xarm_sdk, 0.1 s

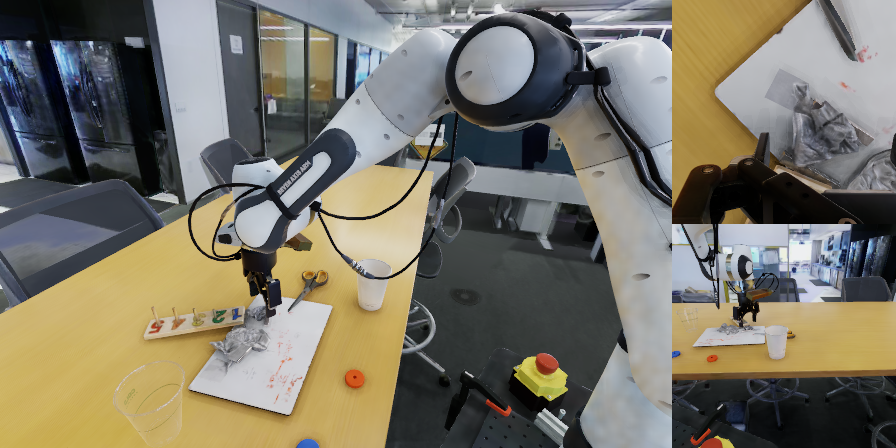R 644 95 40, 0 0 -100, -98 21 1, 87. Camera 115 451 547, 59 -68 -42, -74 -67 3
arm.set_servo_cartesian([643.9, 94.7, 40.1, 179.7, 0.2, -102.3])
arm.set_gripper_position(846)

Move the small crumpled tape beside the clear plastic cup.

arm.set_servo_cartesian([646.3, 98.3, 33.2, 180.0, 0.2, -101.1])
arm.set_gripper_position(847)
